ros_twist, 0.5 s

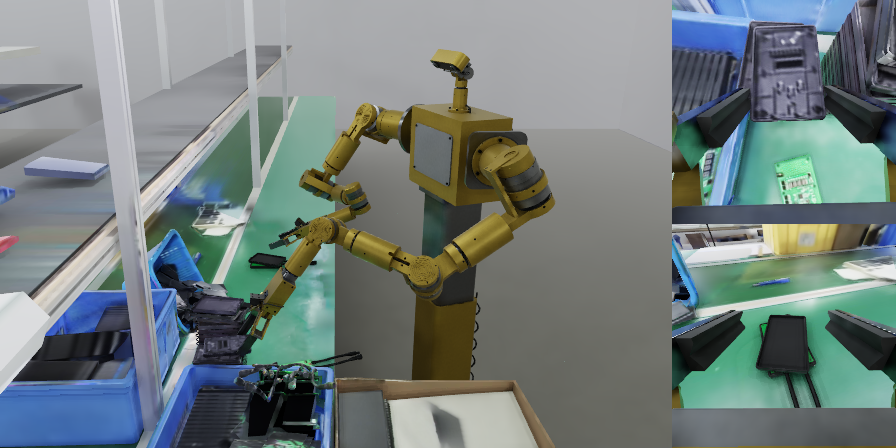R 435 -442 94, 74 -52 -43, -58 -82 -2, 89. L 705 247 105, 56 -12 -82, -21 -98 0, 79. Camera 944 1611 934, -33 -88 -34, -94 35 0

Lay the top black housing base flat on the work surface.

right_twist: {linear: {x: 0.000, y: 0.000, z: 0.000}, angular: {x: 0.00, y: 0.00, z: 0.00}}
right_gripper: {position: 0.091}
left_twist: {linear: {x: -0.111, y: -0.004, z: 0.133}, angular: {x: 0.00, y: 0.00, z: 0.00}}
left_gripper: {position: 0.064}
